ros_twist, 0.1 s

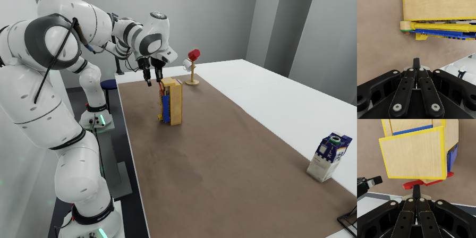R 364 59 282, 5 41 -91, -12 -90 -41, 0. L 342 225 199, 6 -64 -76, 1 -77 64, 0. Camera 146 -903 647, 28 80 -53, 95 -33 0

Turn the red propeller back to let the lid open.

right_twist: {linear: {x: 0.000, y: 0.019, z: -0.019}, angular: {x: 0.00, y: 0.00, z: 0.00}}
right_gripper: {position: 0.000}
left_twist: {linear: {x: 0.000, y: 0.000, z: 0.000}, angular: {x: 0.00, y: 0.00, z: 0.00}}
left_gripper: {position: 0.000}
